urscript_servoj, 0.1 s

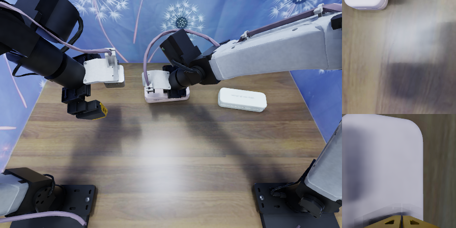R joints 44 113 69 -10 0 -57, 345 26 49, 41 41 -81, 87 9 48, 0. L joints -21 73 59 -58 10 60, 240 185 155, 22 -27 -94, -97 -14 -19, 93. Camera -14 12 498, 48 -1 -87, -1 -100 0
servoj([0.7677, 1.9804, 1.2039, -0.1801, -0.0033, -1.0001]) # right
rq_move(255) # right
servoj([-0.3749, 1.2739, 1.0231, -1.0059, 0.1813, 1.0547]) # left
rq_move(4) # left

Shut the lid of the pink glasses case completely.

servoj([0.7792, 1.9881, 1.1751, -0.1518, 0.0086, -0.9876]) # right
rq_move(1) # left
